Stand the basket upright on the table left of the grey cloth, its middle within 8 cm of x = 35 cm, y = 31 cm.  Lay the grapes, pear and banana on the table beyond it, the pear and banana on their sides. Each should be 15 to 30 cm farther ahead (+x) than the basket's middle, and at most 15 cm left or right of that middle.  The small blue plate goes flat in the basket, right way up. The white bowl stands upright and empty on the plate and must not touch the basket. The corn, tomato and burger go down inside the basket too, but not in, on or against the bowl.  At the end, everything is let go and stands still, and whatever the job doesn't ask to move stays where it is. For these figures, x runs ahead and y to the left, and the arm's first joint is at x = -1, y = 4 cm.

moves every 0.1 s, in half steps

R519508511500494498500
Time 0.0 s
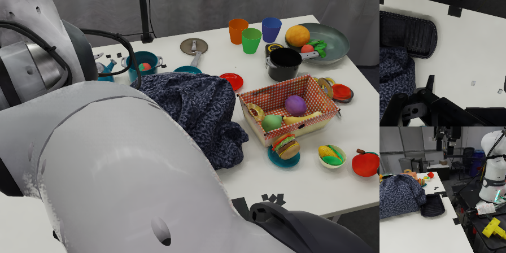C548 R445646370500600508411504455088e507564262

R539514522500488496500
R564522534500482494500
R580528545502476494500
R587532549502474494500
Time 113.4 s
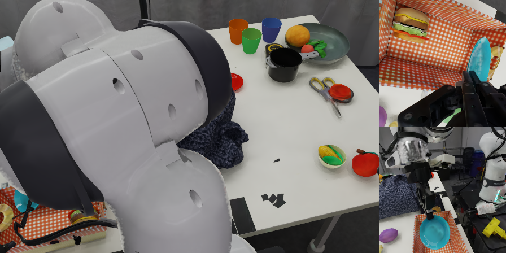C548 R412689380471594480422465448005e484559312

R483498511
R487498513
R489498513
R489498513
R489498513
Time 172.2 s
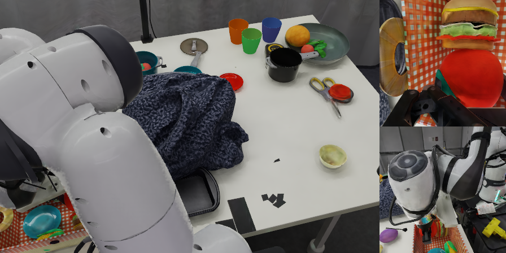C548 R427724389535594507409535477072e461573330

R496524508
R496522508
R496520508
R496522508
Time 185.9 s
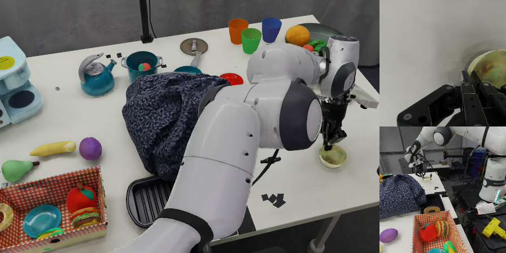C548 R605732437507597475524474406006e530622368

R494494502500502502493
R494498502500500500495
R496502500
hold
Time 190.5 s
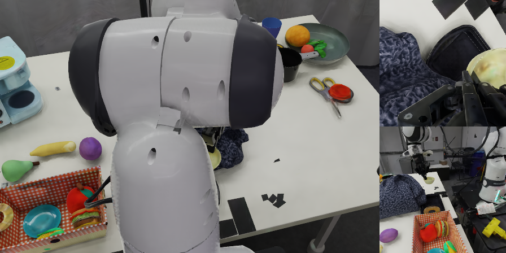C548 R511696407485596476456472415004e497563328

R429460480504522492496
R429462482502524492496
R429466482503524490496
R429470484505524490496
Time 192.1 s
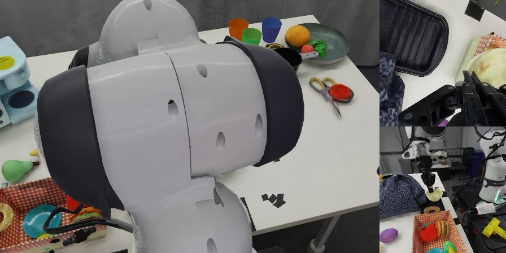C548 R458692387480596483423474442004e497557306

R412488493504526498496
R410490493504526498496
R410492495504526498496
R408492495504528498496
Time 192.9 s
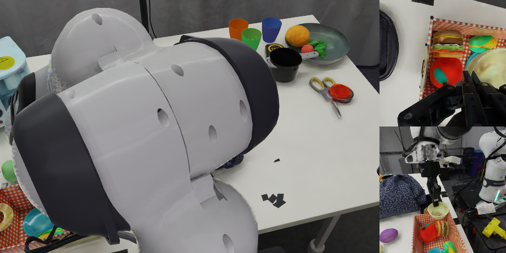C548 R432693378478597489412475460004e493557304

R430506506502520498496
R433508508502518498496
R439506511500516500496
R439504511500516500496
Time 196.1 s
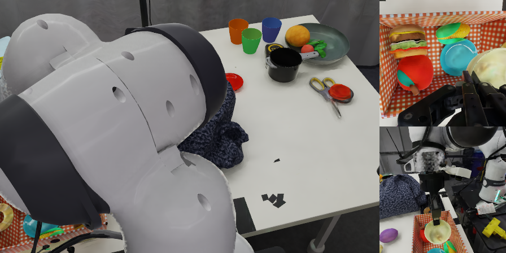C548 R413696375477597493406476476004e484558309

hold
hold
hold
R502502498
hold
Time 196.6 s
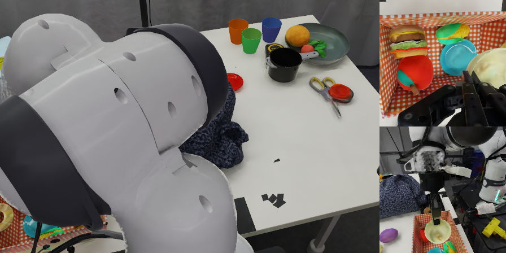C548 R413696375477597493406476476004e484558309

hold
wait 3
R498506500502514502496
R496512500502528504496
R492518500504540506496
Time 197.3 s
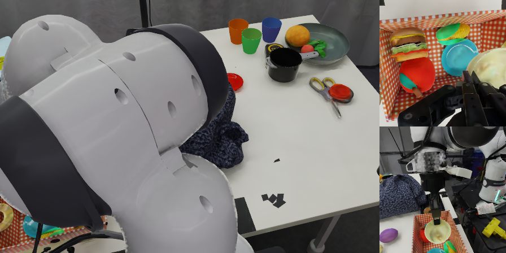C548 R413697375477597495404476483004e484558309

R488522499506548506496
R486526497506552508496
R484528497504554508496
R484530497504556508496
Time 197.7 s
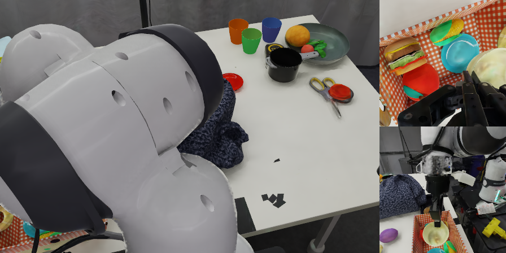C548 R412699374474596503404474507004e483558308

R486532501504556506496
R486536501504556506496
R486538501504556506496
R486552501504542504496
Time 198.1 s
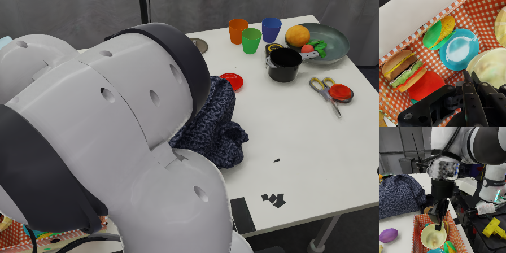C548 R411702374473596511410471532004e480559309

R486564501502530504496
R488578503502518502496
R492588508502508500496
R489592515
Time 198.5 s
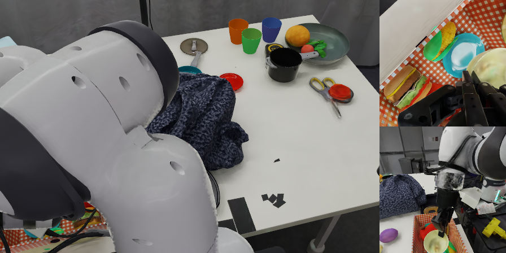C548 R411710372473595514414469541004e474562315

R489590521
R489578521
R487570519
R485560515
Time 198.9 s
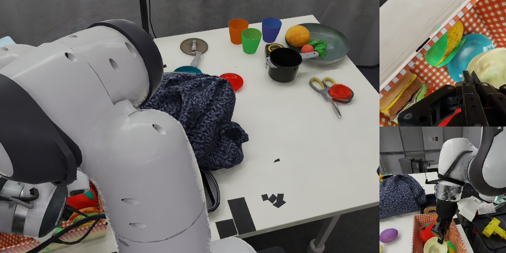C548 R410719373473595514414469540004e470567326

R485554511
R488548507
R492540506
R494536508
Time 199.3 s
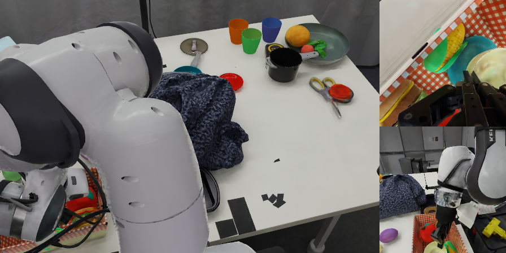C548 R409723373473595514414469541004e469571333

R496536508
R498536508
R498538508
R498534508
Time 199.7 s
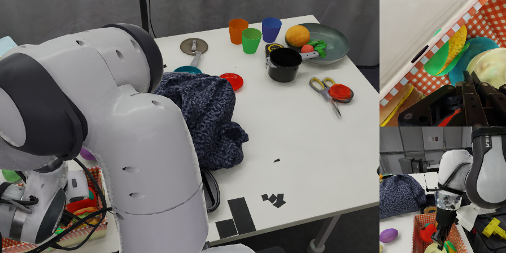C548 R408725373473595514414469542004e469573336

R498528508
R498524508
R498520506
R500518506
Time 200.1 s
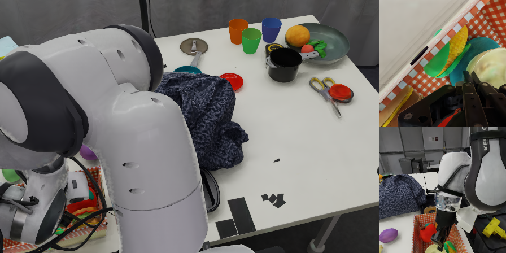C548 R408726373473595514414469542004e469575338

R500518506
R500516506502498498514
R500514504500500498514
R500508502500500500513
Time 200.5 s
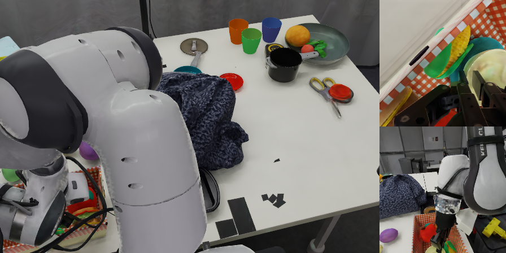C548 R408728374473595515414469540017e468576340

hold
hold
hold
R500496498
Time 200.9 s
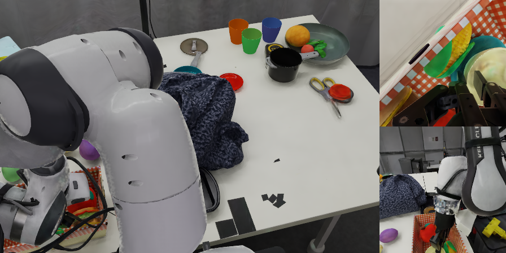C548 R408729374473595515414469540019e468577341

R500496496
R500496498e497494488
R502496498e497494488
R502498498
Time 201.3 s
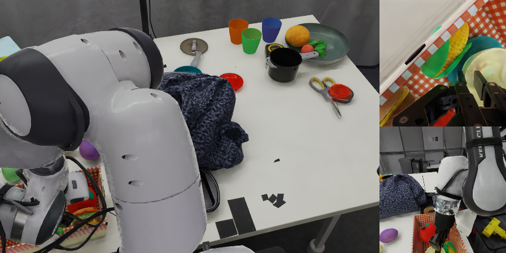C548 R407729375472595515414469540019e468577341

R506498494
R506498494
R504496494
R502494496
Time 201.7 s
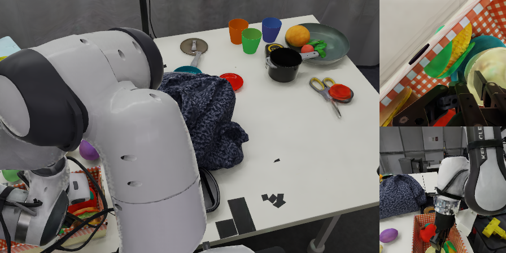C548 R408729374473595515414469540019e468577341

R500494496
R498496498
hold
hold
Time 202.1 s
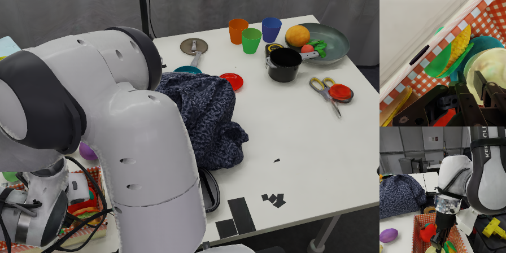C548 R408728374473595515414469540019e468576340

hold
hold
R498480500
R498460500
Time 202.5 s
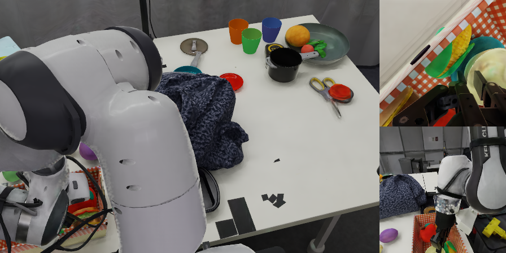C548 R408728374473595514414470540018e468575338

R498438500
R500424498
R500418494500494496500
R503434490500494496500
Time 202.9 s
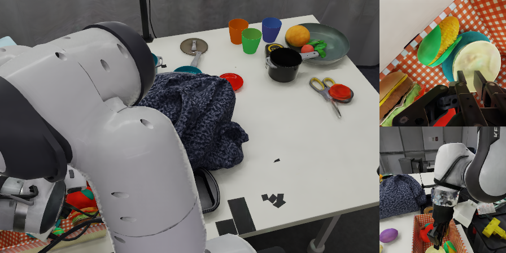C548 R408719375474595514413470539018e468568326

R503432488498486494500
R507430488497472488500
R510426493495462484500
R512420497495458482500
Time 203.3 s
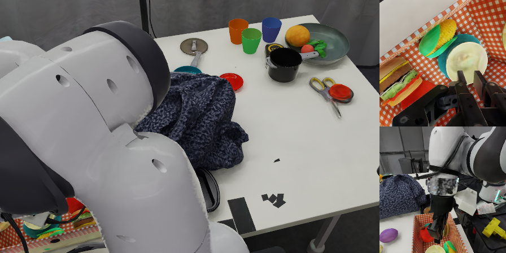C548 R408709374478597508406477526018e473562314

R508416498495454482500
R502420502497452480524
R493424510499452480524
R489430513501450480540
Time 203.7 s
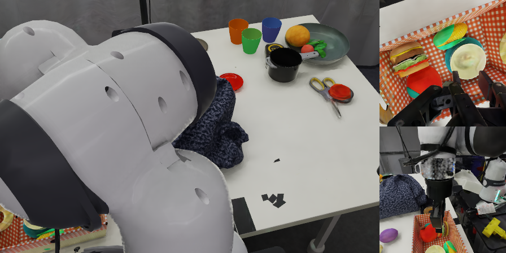C548 R410697372489599501401489503036e483559309

R485434517501448480538
R485446519501454484540
R483456519501460488539
R481472517500468492529
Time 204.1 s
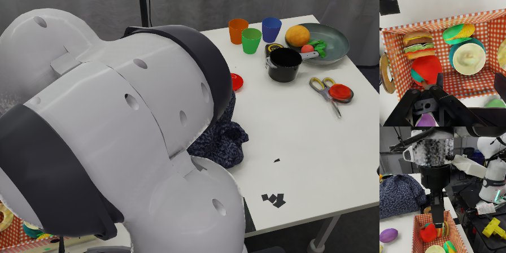C548 R411689373498600499401498485073e486558307

R481482515500474494520
R479492513502478496510
R479496511502482498500
R479498511500486500500
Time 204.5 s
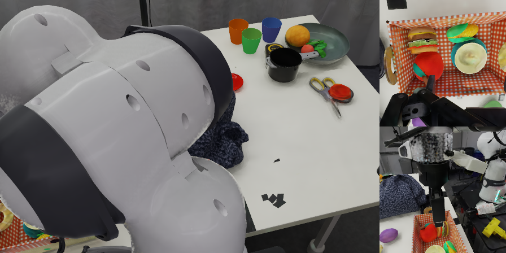C548 R411687374501600499402501479088e486558307

R479500509500488502500
R477500511500488502500
R477500511500490502500
R479502509500492502500
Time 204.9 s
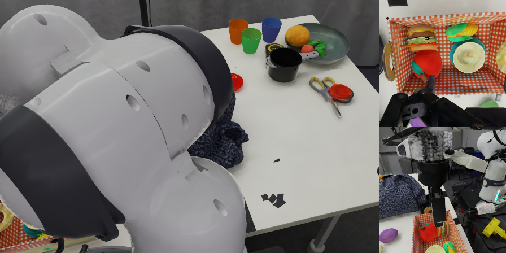C548 R410686374500600500403500476088e486558307

R484506507
R490508505
R496508504
R498506504
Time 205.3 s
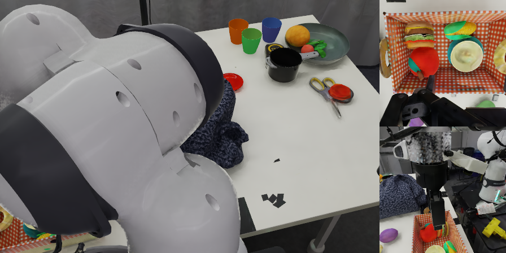C548 R408687375501600500404501473088e484558308

hold
hold
hold
hold
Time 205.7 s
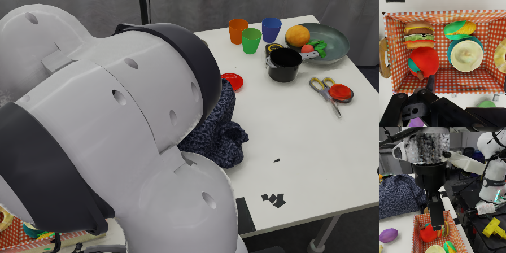C548 R408687375500600499403500474088e483558308

hold
hold
hold
hold
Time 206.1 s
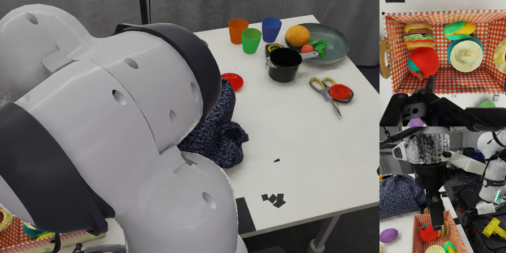C548 R408687375500600499403500474088e483558308

hold
hold
hold
hold
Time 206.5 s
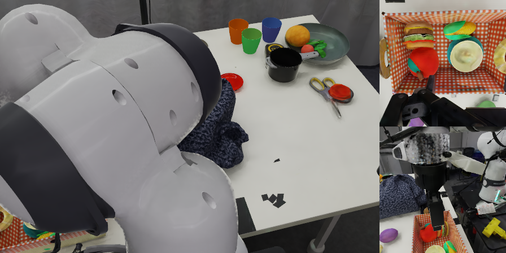C548 R408687375500600499403500474088e483558308

hold
hold
hold
hold
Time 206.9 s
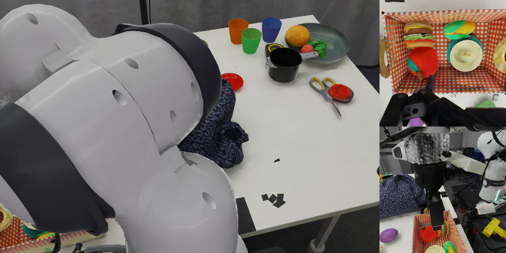C548 R408687375500600499403500474088e483558308

done
